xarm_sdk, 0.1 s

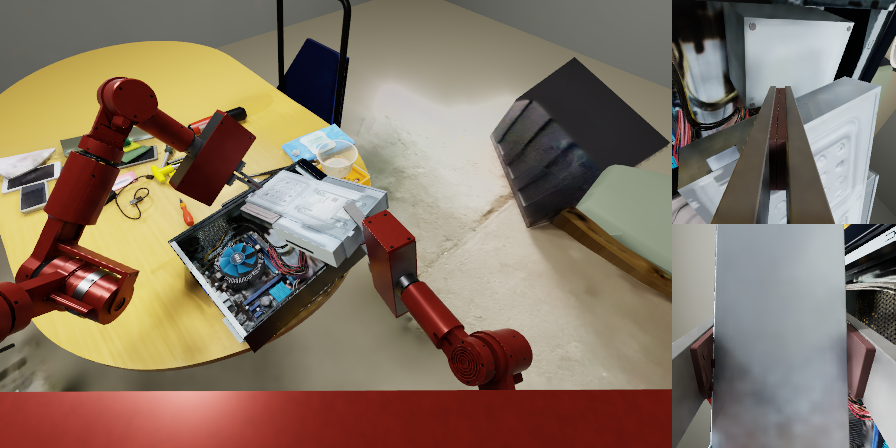R 473 -35 188, 88 41 -25, -18 -20 -96, 46. L 595 155 136, 15 -55 -82, 67 -55 49, 0. Base. Head 0 53. Camera 113 1 655, 60 -1 -80, 0 -100 1
right.set_servo_cartesian([472.7, -35.5, 188.0, -104.4, -5.7, -63.7])
right.set_gripper_position(416)
left.set_servo_cartesian([594.5, 155.1, 136.4, 148.9, 16.7, 40.8])
left.set_gripper_position(0)
base.move(0.0, 0.0, 0.0)
head.move(0.0, 53.0)

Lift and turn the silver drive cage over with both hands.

right.set_servo_cartesian([470.5, -36.9, 182.0, -104.2, -5.6, -65.6])
right.set_gripper_position(0)
left.set_servo_cartesian([597.6, 147.6, 130.8, 148.7, 16.7, 40.6])
head.move(0.0, 52.9)
